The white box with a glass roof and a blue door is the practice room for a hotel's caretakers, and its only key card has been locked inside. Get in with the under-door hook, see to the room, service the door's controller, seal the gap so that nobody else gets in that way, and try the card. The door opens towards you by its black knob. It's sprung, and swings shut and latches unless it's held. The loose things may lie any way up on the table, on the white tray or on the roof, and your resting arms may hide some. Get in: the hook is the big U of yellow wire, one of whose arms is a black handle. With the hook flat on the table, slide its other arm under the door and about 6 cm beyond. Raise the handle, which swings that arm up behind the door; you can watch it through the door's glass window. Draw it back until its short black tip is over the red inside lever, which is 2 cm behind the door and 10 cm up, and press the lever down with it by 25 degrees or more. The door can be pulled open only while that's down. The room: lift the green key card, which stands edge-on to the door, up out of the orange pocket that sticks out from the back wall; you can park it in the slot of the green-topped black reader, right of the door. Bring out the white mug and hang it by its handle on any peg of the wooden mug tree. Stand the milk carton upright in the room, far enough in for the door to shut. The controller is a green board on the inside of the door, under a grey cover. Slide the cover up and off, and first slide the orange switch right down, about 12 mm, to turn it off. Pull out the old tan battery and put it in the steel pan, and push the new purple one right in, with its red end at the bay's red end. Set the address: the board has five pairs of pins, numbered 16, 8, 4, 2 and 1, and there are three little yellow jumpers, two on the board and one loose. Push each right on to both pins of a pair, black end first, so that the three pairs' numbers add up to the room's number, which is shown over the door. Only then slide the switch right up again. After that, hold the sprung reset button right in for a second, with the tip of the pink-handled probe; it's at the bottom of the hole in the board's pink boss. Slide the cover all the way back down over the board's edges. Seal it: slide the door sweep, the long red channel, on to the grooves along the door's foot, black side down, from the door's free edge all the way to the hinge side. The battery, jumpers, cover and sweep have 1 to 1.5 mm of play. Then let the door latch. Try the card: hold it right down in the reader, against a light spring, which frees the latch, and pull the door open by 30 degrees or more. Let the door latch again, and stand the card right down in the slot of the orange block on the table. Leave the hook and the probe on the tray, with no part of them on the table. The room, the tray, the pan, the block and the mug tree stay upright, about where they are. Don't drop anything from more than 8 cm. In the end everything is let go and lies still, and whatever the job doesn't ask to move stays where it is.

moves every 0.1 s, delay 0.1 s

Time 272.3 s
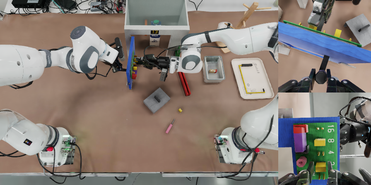C569 R492705380401500512499400499029e646636347 L470710370536593509523500403023e382592286

R498501502
R499501502
hold
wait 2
R499500501500500500471
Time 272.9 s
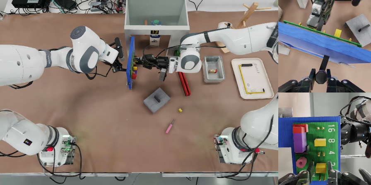C569 R492705380401500512499400499029e645636348 L470710370536593509523500403023e382592286

R499500501500500500471
R499500500500500500472
R499500500500500500480
R499500500500500500480
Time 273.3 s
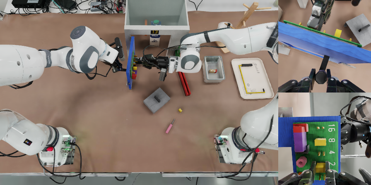C569 R492705380401500512499400499020e646636348 L470710370536593509524500403023e382592286

R499500500500500500480
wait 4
R503500499
R507500499
R511500499
R515500498
R519500498
R523500497
R531500496
R538500495
R545500495
R549499495
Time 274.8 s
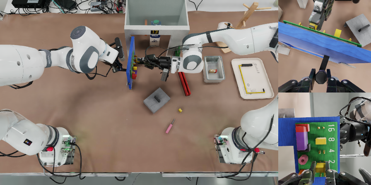C569 R496706380401501512499400499020e649636347 L470710370536593509523500403023e382592286

R545496501
R537491503
R517489505500497500490
R499489505501497499490
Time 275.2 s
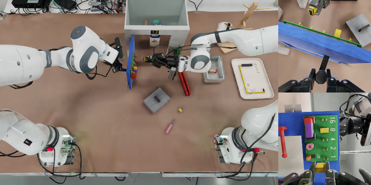C569 R507707384401501514499400500020e656636345 L470710370536593509523500403023e382592286

R486490500501497499490
R479491498501497498490
R479494497501497498490
R483497498501498498490e485497502
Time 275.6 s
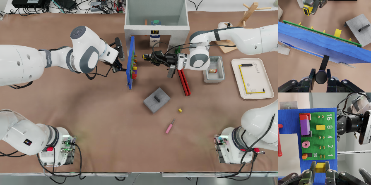C569 R503705386401500513500400500020e655636345 L470710370536593509523500403023e382592286

R489499501e490498501
R493500502
R498500503
R501500502
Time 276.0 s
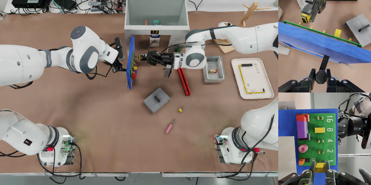C569 R498705385401501511499400498020e651636346 L470710370536593509523500403023e382592286

R502500502
R503500501
R503500501
R503499500
R503499500
R502499500
R502499500
R502499500
R502499500
R502499500
R502499500
R501500501499498500490
R499501502500496501490
R497501502500496501490
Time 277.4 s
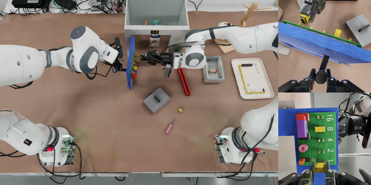C569 R498705386401501511499400499020e650636347 L470710370536593509523500403023e382592286

R496501501501496501490
R494501499501497501490
R494501498501497501490
R495501498501497501490
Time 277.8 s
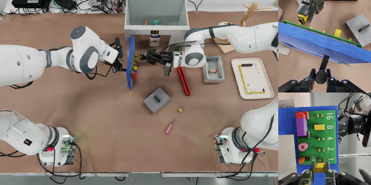C569 R497705387400501509499400500020e649636347 L470710370536593509523500403023e382592286

R497501499502497501490
R498501499
hold
R499501498
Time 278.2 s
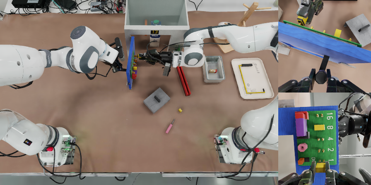C569 R497705387400501509499400500020e649636347 L470710370536593509523500403023e382592286

R499501498
R499500498
hold
hold
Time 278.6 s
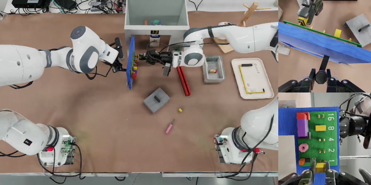C569 R497705387400501508499400499020e649637347 L470710370536593509523500403023e382592286

hold
hold
hold
R498499500
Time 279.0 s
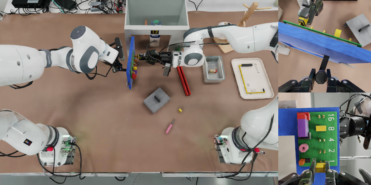C569 R497705386400501507499400499020e649637347 L470710370536593509523500403023e382592286

R498499500
R496500501
R496500501
R495500501
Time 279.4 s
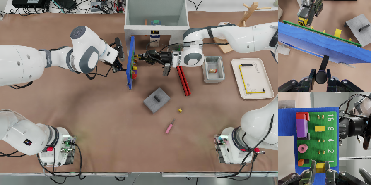C569 R496705386400501507499400498020e648637348 L470710370536593509523500403023e382592286

R494500500
R492500500
R490500501
R490500501
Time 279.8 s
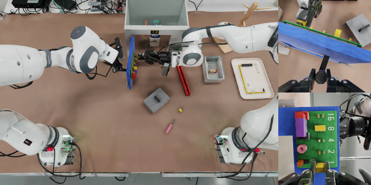C569 R494705387400500507500400498020e647638348 L470710370536593509523500403023e382592286

R489500501
R491500501
R492500500
R494500500
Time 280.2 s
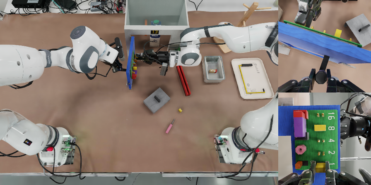C569 R492705387400500506500400498020e645639349 L470710370536593509524500403023e382592286

R494500500
R494500500
R494500500
R494500500
R494500500
R494500500
R494500500
R494500500
R494500500
R494500500
R494500500
R494500500
R494500500499501499514
R494500500499501499513
R494500500499501499513
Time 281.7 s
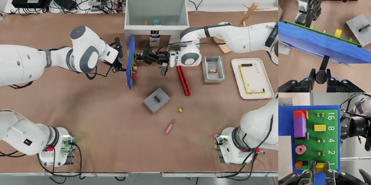C569 R492705387400500506500400498026e645639349 L470710370536593509524500403023e382592286

R494500501499501499507
R498501502
R501502503
R503502504
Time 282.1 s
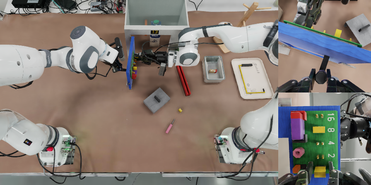C569 R490705386400500505500400498033e644639349 L470710370536593509524500403023e382592286

R504502503
R504502503
R504502503
R504501503
R511501502
R518499502500501500500
R527499501
R534499498
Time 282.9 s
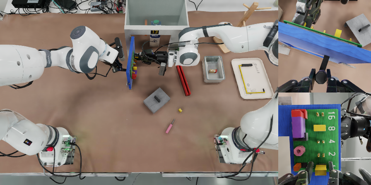C569 R491705387400500506500400498033e645639349 L470710370536593509524500403023e382592286

R542499491501499500510
R547498484502497500510
R551504462505490495509
R553511443507483491500
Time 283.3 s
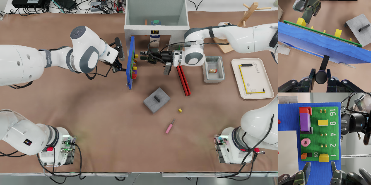C569 R500707389400500508500400498043e651638348 L470710370536593509524500403023e382592286

R554518424510477485500
R555523414512474482500
R557527408513473479500e499431453
R559530406513472477500
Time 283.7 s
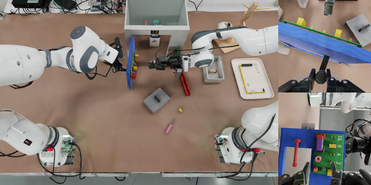C569 R512712373401509489492401488043e657631342 L470710370536593509524500403023e382592286

R560532407514472477500
R562534409514472477500
R562535417516471476500
R563536424517471476500
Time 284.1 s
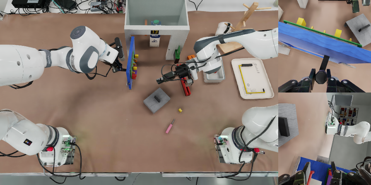C569 R524720349410529466481406471043e655617332 L470710370536593509524500403023e382592286

R562535437519470476500
R561534447521469476500
R560533461524468477500
R559533471526467477500
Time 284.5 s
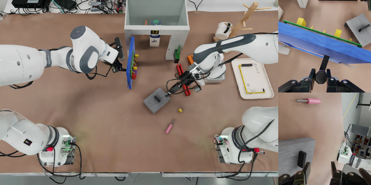C569 R538729331433554450478420444043e645604319 L470710370536593509524500403023e382592286

R557532483528465477500
R555531492530464478500
R555530501534461478500
R556529507537458478500
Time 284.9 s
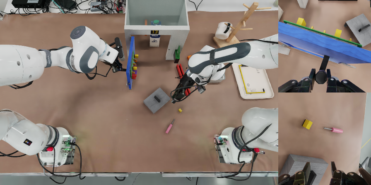C569 R548736328458575449487439421043e635598309 L470710370536593509524500403023e382592286

R553524507536459481500
R549519505534461483500
R546513503530466485500
R544508504528470486500
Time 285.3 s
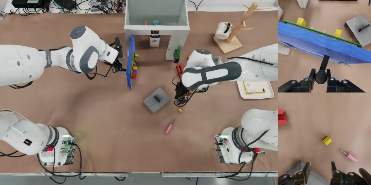C569 R556742328487593467519470407043e621594291 L470710370536593509524500403023e382592286

R538502502524475489500
R532496501521478493500
R526492500518482495500
R522490499515484498500
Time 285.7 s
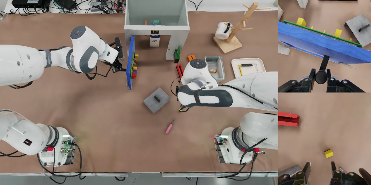C569 R559742325499598482538484409043e613593272 L470710370536593509524500403023e382592286

R519489497513486499500
R517489495511487500500
R516491495510488500500
R516492496509489501500
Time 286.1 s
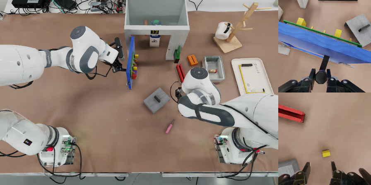C569 R559739321500600493553494415043e613595256 L470710370536593509524500403023e382592286

R516499499508492500500
R517505502506495500500e501507476
R517510505505497500500
R517513506503498500500
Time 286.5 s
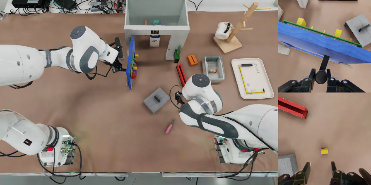C569 R559739318499600498559499419043e615596250 L470710370536593509524500403023e382592286

R517514507
R516515507
R514514505
R513514504
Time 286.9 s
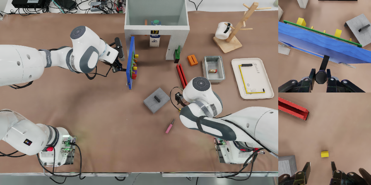C569 R560742319500600501560501420043e614596251 L470710370536593509524500403023e382592286

R513511503
R513509503e494501503
R513507504e495502500
R513505504
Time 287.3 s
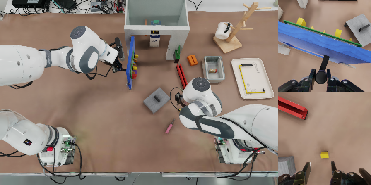C569 R560743319499600500560501420043e613596253 L470710370536593509524500403023e382592286

R512504505
R512503505
R512503505
R512503505
R512503505
R512503505
